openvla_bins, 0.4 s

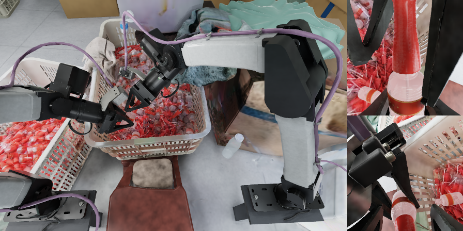R -130 -31 535, -73 63 28, 7 -34 94, 47. L -143 16 548, 74 23 63, 45 52 -73, 29. Camera 912, 3 -56 -82

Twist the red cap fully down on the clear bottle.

128 126 129 127 122 86 138 128 130 128 128 128 127 0
